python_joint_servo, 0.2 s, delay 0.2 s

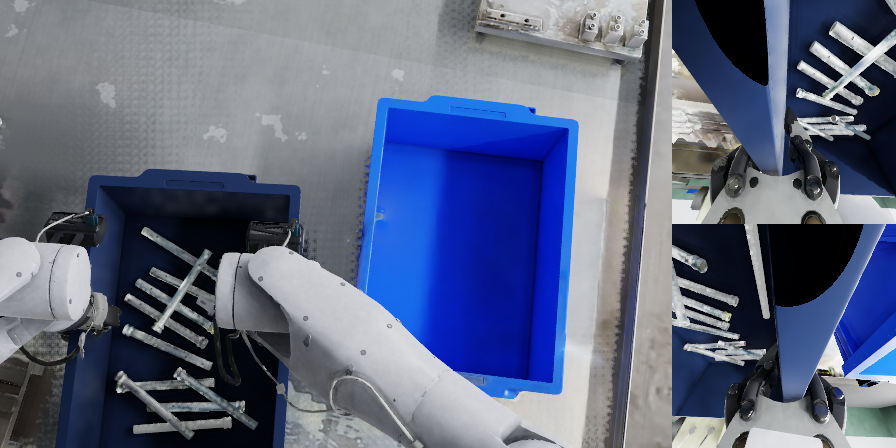R joints 27 -97 -28 -66 52 54 65, 400 70 107, -6 -2 -100, 15 -99 1, 6. L joints -30 -26 29 -107 -21 45 -74, 366 311 105, -6 0 -100, 15 -99 -1, 4. Camera 304 -16 1200, 22 5 -97, 20 -98 0
right.servo_j([0.470, -1.701, -0.483, -1.150, 0.911, 0.938, 1.134])
right.gripper.move(0.006)
left.servo_j([-0.525, -0.446, 0.503, -1.863, -0.365, 0.790, -1.295])
left.gripper.move(0.004)

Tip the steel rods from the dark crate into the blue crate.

right.servo_j([0.688, -1.652, -0.548, -1.134, 0.960, 0.849, 1.234])
right.gripper.move(0.000)
left.servo_j([-0.727, -0.605, 0.509, -1.753, -0.433, 0.803, -1.393])
left.gripper.move(0.000)
